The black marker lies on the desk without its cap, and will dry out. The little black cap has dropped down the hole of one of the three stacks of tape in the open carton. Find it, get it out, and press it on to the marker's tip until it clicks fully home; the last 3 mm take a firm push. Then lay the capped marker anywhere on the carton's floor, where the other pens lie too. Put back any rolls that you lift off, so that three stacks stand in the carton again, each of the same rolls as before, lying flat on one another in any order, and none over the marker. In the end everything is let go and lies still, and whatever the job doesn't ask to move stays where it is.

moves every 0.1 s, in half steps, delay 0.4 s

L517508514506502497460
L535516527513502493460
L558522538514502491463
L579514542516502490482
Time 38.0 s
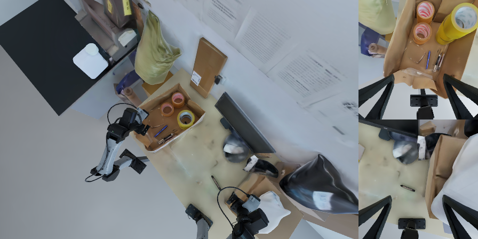C578 R582737187528588538580500440098 L442740296526590534580500440098

L583504547517498489491
L586508549513494490500
L585512548508488492500
L585508545506486492500
L588500542506484492500
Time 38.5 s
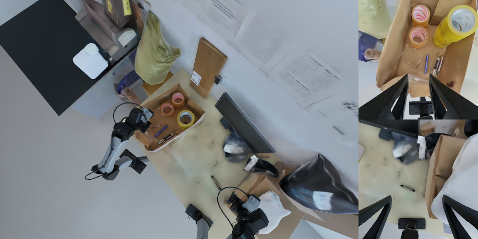C578 R582737187528588538580500440098 L451744299530589536577500436042

L589488544508482489500
L589484541508480489500
L588486539507478490500
L589490538504478493500
L588492537504478493500
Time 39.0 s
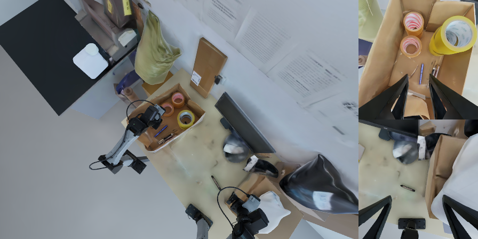C578 R582737187528588538580500440098 L467750304530589536578499438042

L586496532501480499500
L576500525499480501500
L565502520497482506500
L540510508494484508500
L517522503493488513500
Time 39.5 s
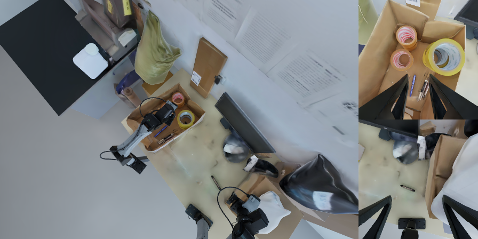C578 R582737187528588538580500440098 L486751310530587539583497444042

L500530497493490513500
L496532496493492513500
L499530496494494511500
L500530497496494510500
L501528499496496510500
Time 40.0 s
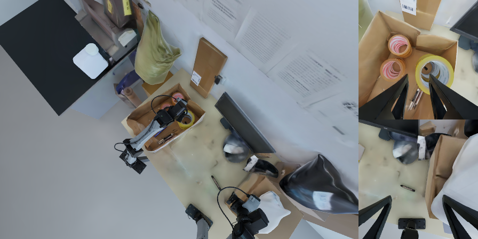C578 R582737187528588538580500440098 L499752315527588540586496449042

L501526499497496508500
L501528499496496510500
L503526497497496508500
L501522499497496508500
L500514497499496507500
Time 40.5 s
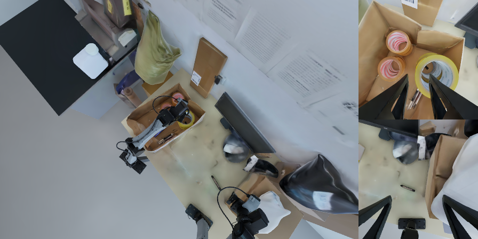C578 R582737187528588538580500440098 L500756315524589538587498451042

L497510497499496507500
L497508497500496506500
L497506497500496506500
L497506497499496504500
L497506497499498504500
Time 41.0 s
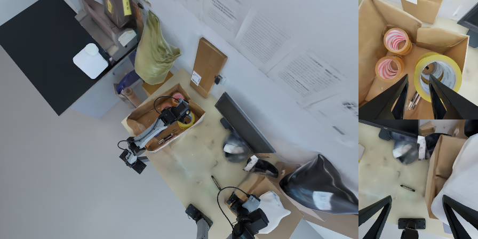C578 R582737187528588538580500440098 L500759315522590537587498451042

L497508497499498504500
L497506497
L497508497499498504500
L497506497500498506500
L497506497499498504500
L497506497499498504500
L497506497500498506500
L497508497500498506500
L497506497499498504500
L497506497499498504500
L497506497500498506500
L497506497
L497506497499498504500
L496506499499498504500
L497506497499498504500
L497506497499498504500
L497506497499498504500
L497506497499498504500
L497524500499498504500
L497540500499498504500
L499554501
L503544506
L508520511508498494500
L510504513510498490500
L510490513511498489500
L507484510510498490500
L503478506508498492460
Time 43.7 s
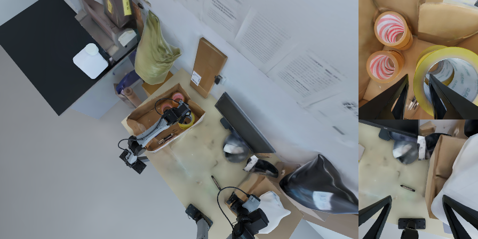C578 R582737187528588538580500440098 L499770314516593532587502451042

L500474503510498493460
L497476500507500496478
L499476501507498493478
L499436501508500489477
L500392503510500484490
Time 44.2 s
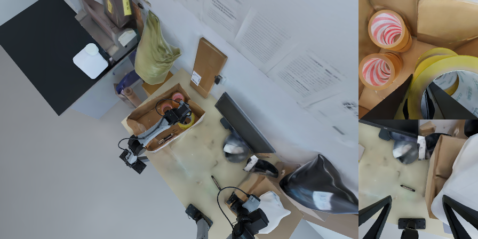C578 R582737187528588538580500440098 L500774315517592534588502452023

L470370510513502482490
L445356521516502476490
L418388511514504480490
L400402504514506480490
L412414494514508480490
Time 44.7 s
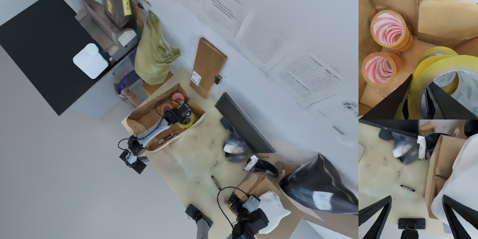C578 R582737187528588538580500440098 L500770315518592534588501452023

L429424489516512479490
L441436492516512476490
L435446492517512477490
L432452497518508476490
L436454501521508476490
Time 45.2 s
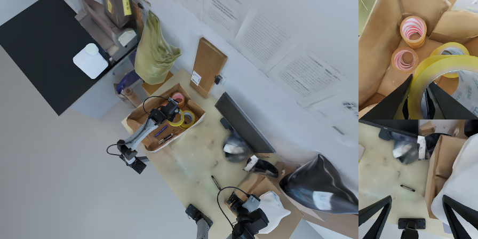C578 R582737187528588538580500440098 L482760316517592536588502452023

L442456504523508475490
L446468511524508476490
L449480517524506476490
L455486520525506477490
L465496527528506477490
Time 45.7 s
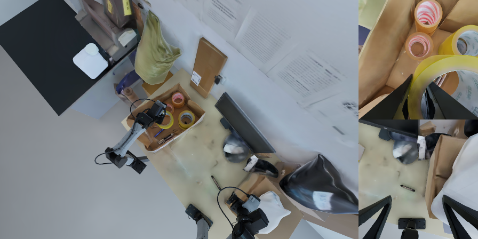C578 R582737187528588538580500440098 L464762312518592535587502451023

L473502535528506477490
L480506542531506477490
L493512550530508479490
L501516552530510479490
L510518555528510480490
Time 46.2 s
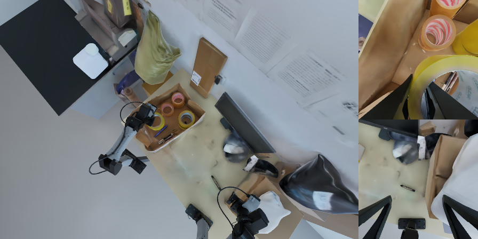C578 R582737187528588538580500440098 L448771311518592536588501453023

L514524557524510482490
L518532555520508483490
L521536549517508483490
L521530541516506484490
L517524528513506487490
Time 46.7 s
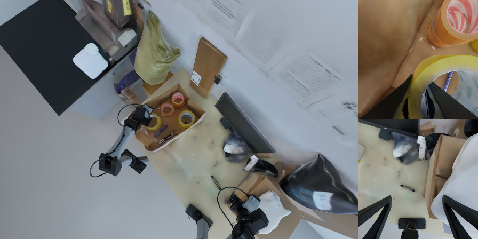C578 R582737187528588538580500440098 L441785314519591538588502453023

L514520520510504487490
L508518511506504492490
L504516504501502493490
L507502510506502492519
L510490516510502490519
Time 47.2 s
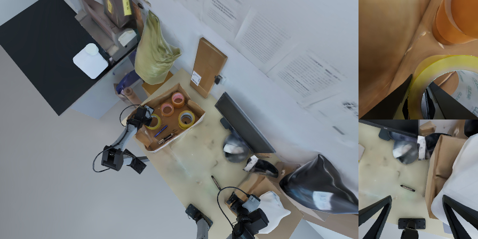C578 R582737187528588538580500440098 L440798316518591536588501452023

L511484520511502489516
L509486514508502492500
L507488510506502492500
L507490510506502492500
L508458508504502493500
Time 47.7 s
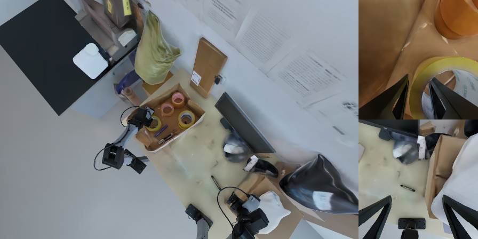C578 R582737187528588538580500440098 L440802314517592534588501452041

L508428508504502493500
L531388508500496494500
L554360503497490494500
L571370500499486496500
L574406486494484497500
L561450470484480504500
L535480473482482507500
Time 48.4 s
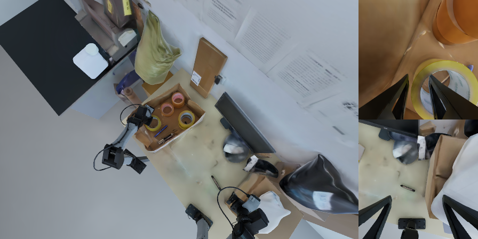C578 R582737187528588538580500440098 L442794317518592534588500452041

L541486482484480507500
L547482484489478506500
L566474490492476506500
L554478489493480504500
L549484490494478506500
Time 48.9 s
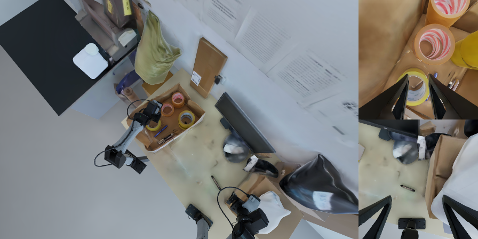C578 R582737187528588538580500440098 L459777317519592535590498456041

L549488490494476506500
L565484494496474507500
L554488491497480506500
L549492490497480506500
L545494491499478507500
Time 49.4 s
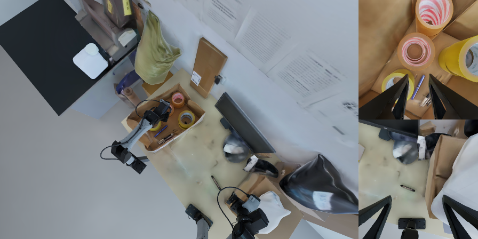C578 R582737187528588538580500440098 L473773316515593533594497465041

L552492496499480507500
L551496491499482507500
L533508490497486508500
L514516491497488508500
L506522494499490507500
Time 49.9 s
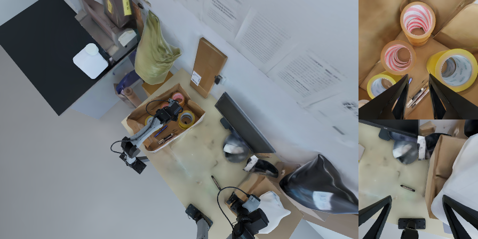C578 R582737187528588538580500440098 L488770316512593534596497474041

L506520497499492507500
L507516499500494506500
L510514499500494506500
L508512497501496504500
L510510499501496504500
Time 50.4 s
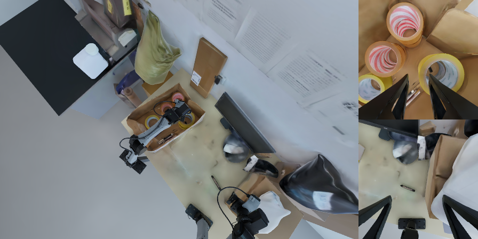C578 R582737187528588538580500440098 L497772316509593534598498479041

L507510499
L504508501
L500506500
hold
hold
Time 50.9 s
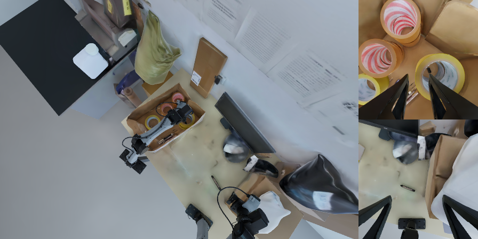C578 R582737187528588538580500440098 L500774315508594534598499480041

hold
hold
L497502500
L494504500
L494504500
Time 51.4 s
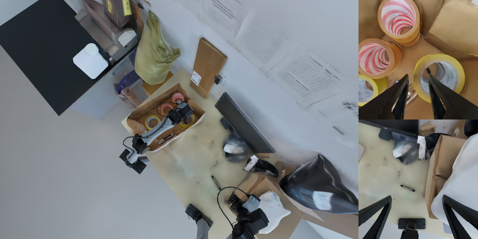C578 R582737187528588538580500440098 L500775315508594534598499481041

L496502499
L496502499
L494520497
L493536496
L492550492
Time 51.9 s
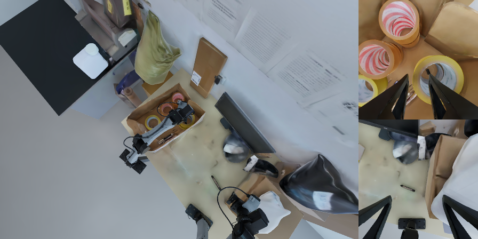C578 R582737187528588538580500440098 L501775316507593536598499481041

L496544496
L507522504506500492500
L511508508508500489500
L511496508510500487500
L508492506508500489500
L506486503507500490460
L503480500506500492460
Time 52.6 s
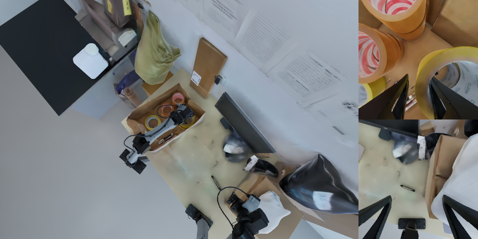C578 R582737187528588538580500440098 L498787313501595531598505481041

L497480497504500496476
L497480497504500496476
L490436501506498492476
L484392504507494490490
L462354516510488487490
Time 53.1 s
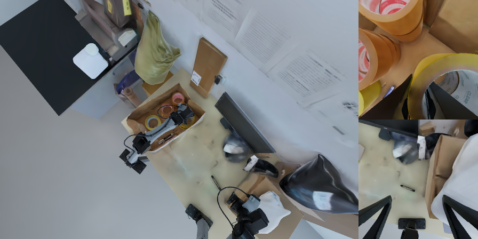C578 R582737187528588538580500440098 L500789315503594533598503482025

L469364520513488484490
L449358528516482482490
L412360517514476483490
L424370514516480482490
L409356506520478477490
L408376490518478482490
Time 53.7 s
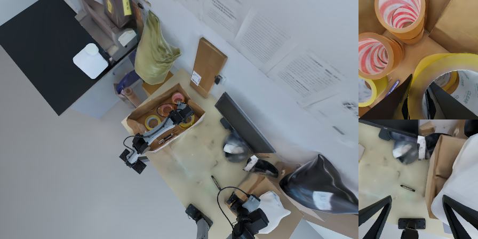C578 R582737187528588538580500440098 L498780315503594533599503484025

L400402482513478484490
L397420482513476487490
L421436489513480487490
L421442492514478486490
L418446492516478484490
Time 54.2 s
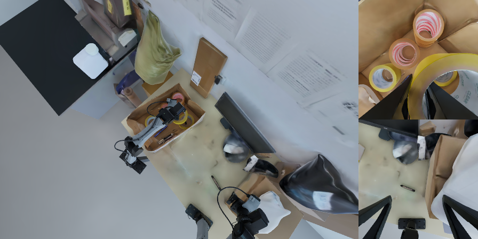C578 R582737187528588538580500440098 L484765315502593537600500495025

L405448490516474484490
L429444500518478482490
L432450506521476482490
L428466504521474482490
L417478504521470482490
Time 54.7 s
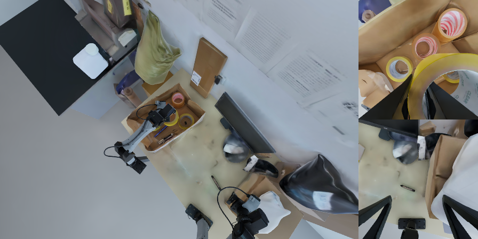C578 R582737187528588538580500440098 L468762311496594535600502507025

L418488511524468482490
L429496517528468480490
L438508520528470483490
L460496523527478482490
L475506525527482484490
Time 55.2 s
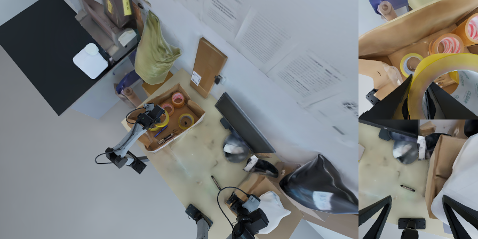C578 R582737187528588538580500440098 L451763308491594534598502521025

L484516527527486484490
L487516524525488486490
L490516524523490486490
L497512525523492486490
L497516520520494489490
